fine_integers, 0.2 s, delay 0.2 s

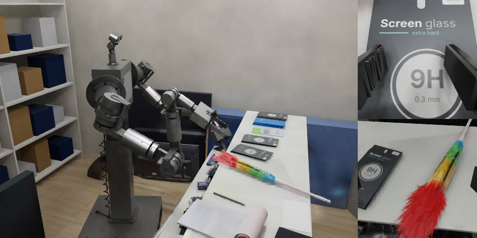R 647 -536 492, 82 -17 -54, -21 -98 0, 96. L 778 247 21, 45 -46 -77, -72 -70 0, 50. Base. Camera 494 -1936 1054, -4 94 -34, 100 4 0
64654,-53648,49184,26617,-2823,14475,9600,77777,24746,2130,25139,-10598,9120,5031,0,0,0

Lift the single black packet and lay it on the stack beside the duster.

64646,-53636,49177,26625,-2831,14470,9600,77632,24710,2179,25109,-10627,9151,5026,0,0,-1
